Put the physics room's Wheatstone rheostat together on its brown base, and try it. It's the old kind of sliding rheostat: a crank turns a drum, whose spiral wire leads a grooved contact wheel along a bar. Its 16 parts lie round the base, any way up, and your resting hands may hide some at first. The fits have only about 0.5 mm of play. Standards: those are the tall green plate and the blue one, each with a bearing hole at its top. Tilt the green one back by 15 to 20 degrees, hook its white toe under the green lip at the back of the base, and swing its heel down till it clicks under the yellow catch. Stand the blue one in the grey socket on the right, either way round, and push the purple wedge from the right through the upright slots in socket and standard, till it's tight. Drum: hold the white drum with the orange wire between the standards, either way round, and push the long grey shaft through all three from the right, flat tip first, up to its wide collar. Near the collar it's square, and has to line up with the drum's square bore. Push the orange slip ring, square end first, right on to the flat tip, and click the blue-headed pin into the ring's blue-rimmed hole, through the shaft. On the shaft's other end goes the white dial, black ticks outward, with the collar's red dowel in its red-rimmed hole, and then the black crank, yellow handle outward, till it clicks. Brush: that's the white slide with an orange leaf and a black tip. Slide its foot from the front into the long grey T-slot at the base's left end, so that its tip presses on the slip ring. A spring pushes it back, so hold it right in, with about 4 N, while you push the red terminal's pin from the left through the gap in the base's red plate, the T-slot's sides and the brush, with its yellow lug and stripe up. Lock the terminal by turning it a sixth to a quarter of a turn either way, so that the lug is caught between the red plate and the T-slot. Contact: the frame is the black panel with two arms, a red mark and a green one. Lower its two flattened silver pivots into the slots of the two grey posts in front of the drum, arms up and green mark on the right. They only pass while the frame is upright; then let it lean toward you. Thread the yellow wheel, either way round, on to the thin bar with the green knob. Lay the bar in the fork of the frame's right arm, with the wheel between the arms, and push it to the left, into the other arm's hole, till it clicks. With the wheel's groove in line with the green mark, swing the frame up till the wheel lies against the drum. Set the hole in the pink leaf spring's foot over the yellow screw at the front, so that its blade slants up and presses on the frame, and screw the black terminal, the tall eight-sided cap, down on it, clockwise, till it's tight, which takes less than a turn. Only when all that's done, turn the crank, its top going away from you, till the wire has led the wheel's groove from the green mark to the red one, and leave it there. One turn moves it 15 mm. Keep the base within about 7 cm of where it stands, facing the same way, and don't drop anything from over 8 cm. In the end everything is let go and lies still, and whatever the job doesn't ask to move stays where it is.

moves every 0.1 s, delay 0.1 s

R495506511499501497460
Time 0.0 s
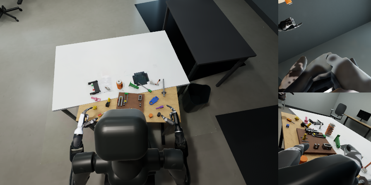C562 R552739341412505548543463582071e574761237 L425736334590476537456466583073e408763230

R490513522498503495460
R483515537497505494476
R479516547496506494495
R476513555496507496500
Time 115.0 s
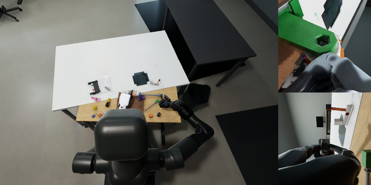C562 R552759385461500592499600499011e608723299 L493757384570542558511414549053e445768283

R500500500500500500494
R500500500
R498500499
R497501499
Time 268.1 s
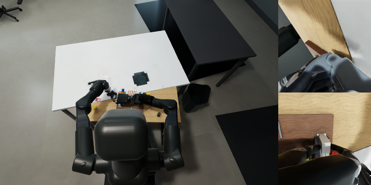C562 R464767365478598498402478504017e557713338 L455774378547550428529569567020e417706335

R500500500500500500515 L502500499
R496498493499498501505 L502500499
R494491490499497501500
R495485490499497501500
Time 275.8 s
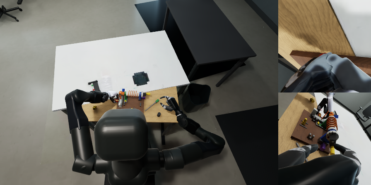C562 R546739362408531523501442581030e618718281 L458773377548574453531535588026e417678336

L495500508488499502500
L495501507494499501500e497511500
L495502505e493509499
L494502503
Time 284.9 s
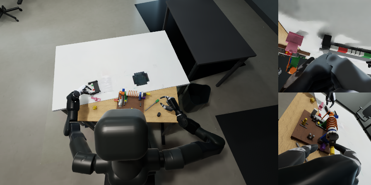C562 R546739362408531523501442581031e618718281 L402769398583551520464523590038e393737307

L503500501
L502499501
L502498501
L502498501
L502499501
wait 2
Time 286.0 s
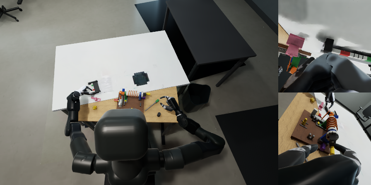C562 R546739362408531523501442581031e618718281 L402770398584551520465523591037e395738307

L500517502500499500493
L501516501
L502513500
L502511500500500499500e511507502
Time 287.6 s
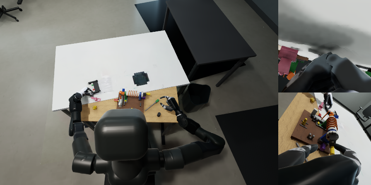C562 R546739362408531523501442581031e618718281 L403777399584549521464523591012e399741308

L499499500500500501493
L499500500500500500493
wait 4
L499491500
L499482500
L500469498501503504493
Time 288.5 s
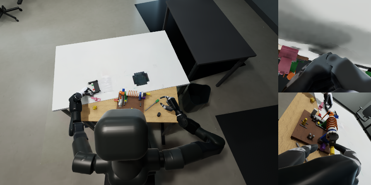C562 R546739362408531523501442581031e618718281 L403776398585549520465525590012e398741307

L498458498504505508493
L499455494507510515493e492497497
L500459489508514520493e493499495
L509465487508516519493
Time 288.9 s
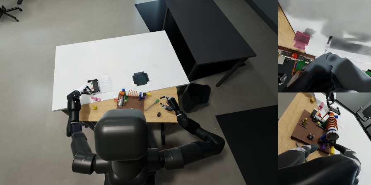C562 R546739362408531523501442581031e618718281 L404762395576563512473515595012e395739306

L512472485508516519493
L515476484508517520493
L519478483508518520493
L526479484508519519493e498502496
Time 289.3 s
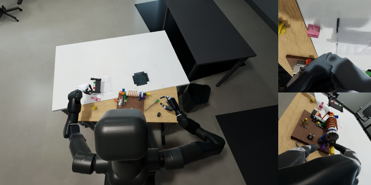C562 R546739362408531523501442581031e618718281 L410754390562578504490503599012e392739304

L530480485509520517493e500502498
L539480487511521514493
L545482487511522513493
L547482488512522511493
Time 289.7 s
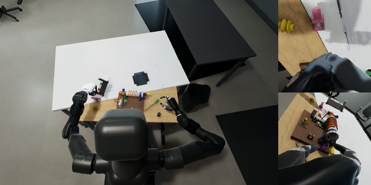C562 R546739362408531523501442581031e618718281 L424748383540592499522492597012e391739303

L550482489513523510493
L551481491514523509493
L552481491514523508493e502492510
L550482492515522508493e502491510
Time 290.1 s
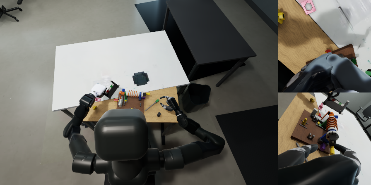C562 R546739362408531523501442581031e618718281 L443744378528596502551483584012e393739304

L547484491516522510493
L541486492516521510493
L541489492516521510493
L539493492516520511493
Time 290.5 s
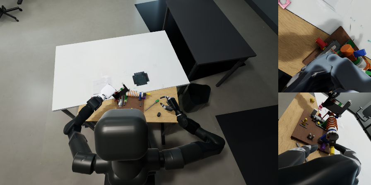C562 R546739362408531523501442581031e618718281 L458742375515598515575479562012e394737307

L536496491516519511493
L533499491516519512493e496485510
L531502490516519512493e493480511
L525507491516518514493
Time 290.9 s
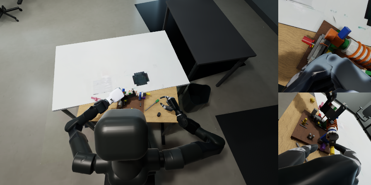C562 R546739362408531523501442581031e618718281 L470744372506595529590483540012e396736310

L521510492516517514493
L517515492511513510493
L513517494506508505493e496490505
L508514496503504501493e495487506
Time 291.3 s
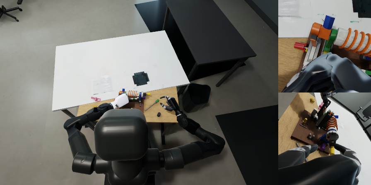C562 R546739362408531523501442581031e618718281 L477751369498589546598493518012e395733311

L503511498502502501493
L499501503
L501498502e499495502
L501496501e499495503
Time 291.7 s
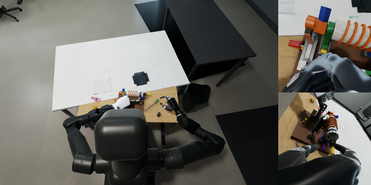C562 R546739362408531523501442581031e618718281 L478754368498588547598494517012e394732312

L501496500
L501495501
L501495501
L501495501
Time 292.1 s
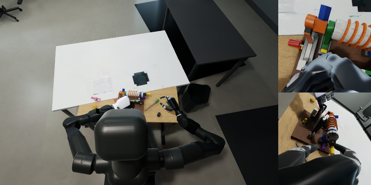C562 R546739362408531523501442581031e618718281 L478755368497588547599494516012e394731312

L500497501
hold
hold
hold
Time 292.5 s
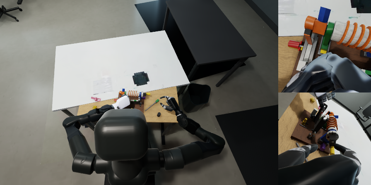C562 R546739362408531523501442581031e618718281 L478754368498588547598494516012e393730312

L498499502500501500493
L496499504500502499493
L495500505
L495503503499501499493e494490502
L498504501e495490502
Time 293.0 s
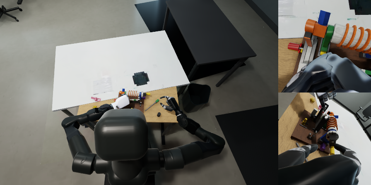C562 R546739362408531523501442581031e618718281 L477753369502588547599491514012e392729312

L498504501
L498505500500500500493
L500505499
L499507499
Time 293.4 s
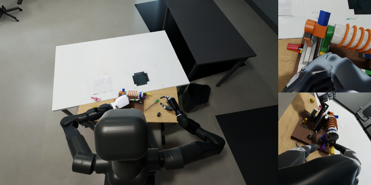C562 R546739362408531523501442581031e618718281 L477753370502588548599490513012e391728313

L499508499
L500508499
L500507499e500498501
L500507499e500497502
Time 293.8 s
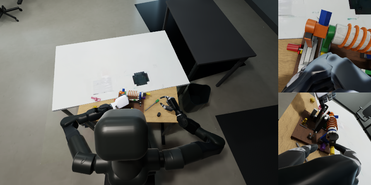C562 R546739362408531523501442581031e618718281 L477755370503588548598489514012e391728312

L500507498
L500506498
L500506498
L499506498
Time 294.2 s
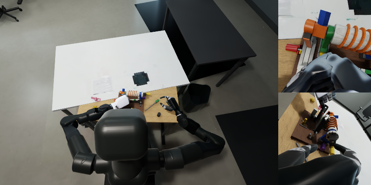C562 R546739362408531523501442581031e618718281 L477755370503588548599489513012e391727313

L499506498
L500500500500500500493
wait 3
L500501499
L500501498
L500501497
L500501496
L499501496
L499502496
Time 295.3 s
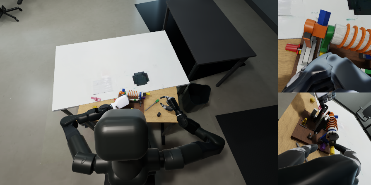C562 R546739362408531523501442581031e618718281 L477755370503587549599489513012e391727313

L499502497
L499502497
L499502497
L499502498
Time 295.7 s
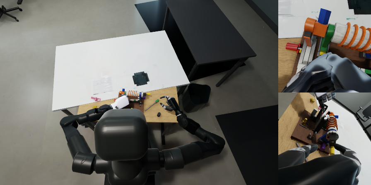C562 R546739362408531523501442581031e618718281 L477755369503587549598489513012e391727312

L499502498
L499502498
L499502499
hold
L500498501
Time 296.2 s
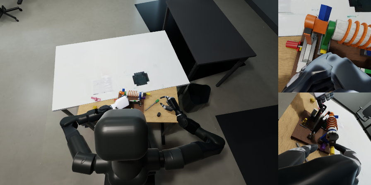C562 R546739362408531523501442581031e618718281 L477756368503588548599490513012e391728312

L500497501
L500498501
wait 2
L501500500
L501502500500500502493
L501502500
L501503500500500503493
L501503499
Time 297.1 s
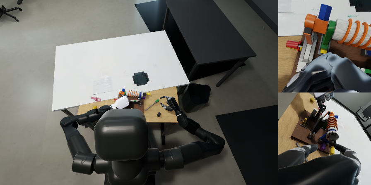C562 R546739362408531523501442581031e618718281 L477756368502588548599491513012e391728312

L502504499500500503493
L502505499500500503493
L502505499500500503493
L501506499500500503493
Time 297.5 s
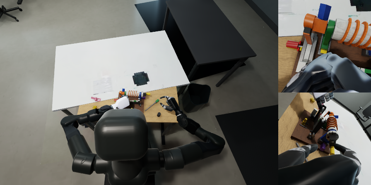C562 R546739362408531523501442581031e618718281 L477756368500588548599493514012e392728313

L501507500500500503493
L500500500500500500493
L500500500
hold
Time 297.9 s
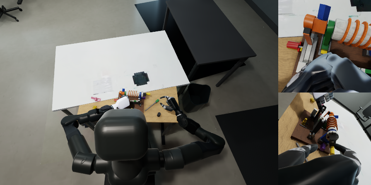C562 R546739362408531523501442581031e618718281 L477757368499587549599494513012e392727313

hold
L501501499501501500493
hold
L500501499501502501493
L500502499
L501502499
L501502499501501501493
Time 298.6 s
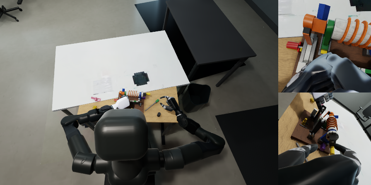C562 R546739362408531523501442581031e618718281 L477757368499587549599494512012e392727313

L501503499501501502493
L501504499
L501505499501500503493
L501507499500500503493
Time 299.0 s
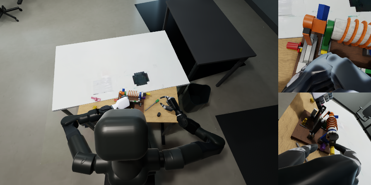C562 R546739362408531523501442581031e618718281 L477757368498586551599495512012e392727313

L501507499
L500500500500500500493
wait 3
L499501500
L498501499
L498501499
L499502499500501501493
L499503499
L499504499
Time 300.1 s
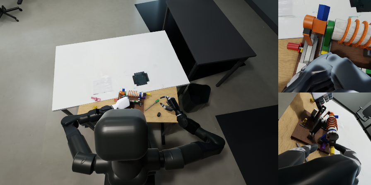C562 R546739362408531523501442581032e618718281 L477757369497586551599496512012e392727313

L500504499500501502493
L500505499e500496503
L500504499
hold
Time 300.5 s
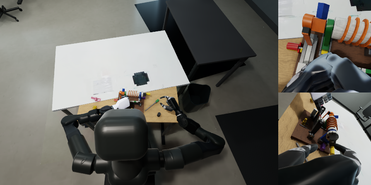C562 R546739362408531523501442581032e618718281 L478758368496586551599497511012e392727314

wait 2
L499501500
L500502500
L500503501500500501493
L500504501
L500504500
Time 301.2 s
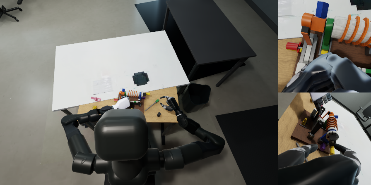C562 R546739362408531523501442581032e618718281 L478759368496586551599498511012e392726314

L501504500500500502493
L501504500
L501505500
L500503501
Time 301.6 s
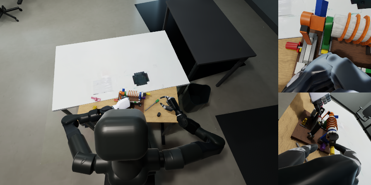C562 R546739362408531523501442581032e618718281 L478760368496586551599499510012e392727314

L500503501
L500503500
L500503500
L500503500
L499503501
L498503501
L499502500
L498503497507499500493
L498503493514499499493
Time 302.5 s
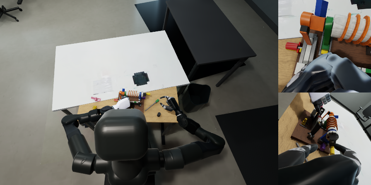C562 R546739362408531523501442581032e618718281 L478760368495584554599499510012e392728314

L498505489516499498493
L498506488516499497493
L498507488516499497493
L498508488516499497493
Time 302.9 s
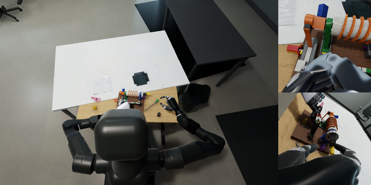C562 R546739362408531523501442581032e618718281 L477761365496566575599496510012e392736306

L499508489516500497493
L499509490516500497493e505533467
L499509491514499498493e507533466
L498511491512498497493
